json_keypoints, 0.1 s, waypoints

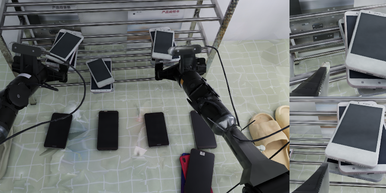R 523 -182 258, 89 9 -45, 10 -100 0, 100. L 539 192 268, 87 -25 -42, -28 -96 -1, 101. Camera -2 5 903, 53 -11 -84, -10 -99 6
{"right": {"points": [416.4, -192.2, 312.3, 517.2, -122.0, 258.3, 528.8, -241.6, 258.0]}, "left": {"points": [434.2, 221.7, 318.4, 522.0, 133.9, 267.1, 555.8, 249.9, 268.8]}}

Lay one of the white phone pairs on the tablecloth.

{"right": {"points": [436.7, -186.6, 324.4, 537.7, -116.7, 270.3, 549.1, -236.3, 270.5]}, "left": {"points": [442.9, 219.2, 323.8, 531.2, 132.0, 272.2, 564.0, 248.3, 273.4]}}
